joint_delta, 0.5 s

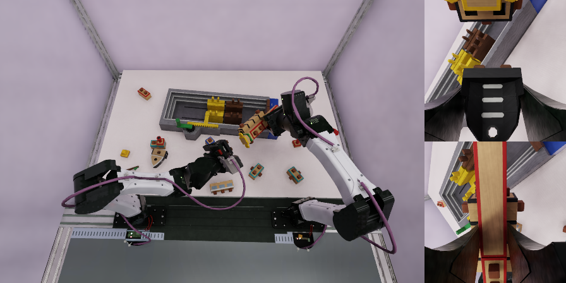R joints 20 70 66 -42 6 73, 314 -174 216, 68 14 -72, -57 -52 -64, 31. L joints -71 79 32 36 -30 34, 226 -17 157, 76 -62 -19, -57 -51 -64, 63. Camera -168 6 935, 48 2 -88, 2 -100 -2

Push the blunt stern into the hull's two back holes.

R500501498499500497469 L495543585460496502459
